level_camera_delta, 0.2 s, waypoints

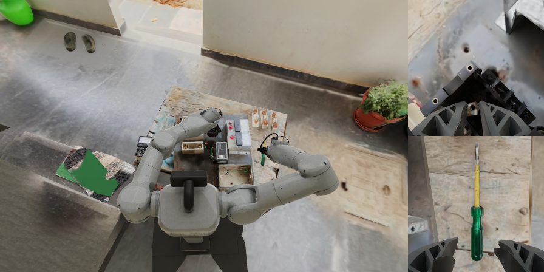R 386 1249 537, 8 92 39, 98 0 -21, 40. L 77 1309 747, 12 93 34, 68 17 -71, 10. Camera 1382, 1 89 46, 100 -2 0

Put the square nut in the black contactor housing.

R500500500500500500499 L503502500500501500490
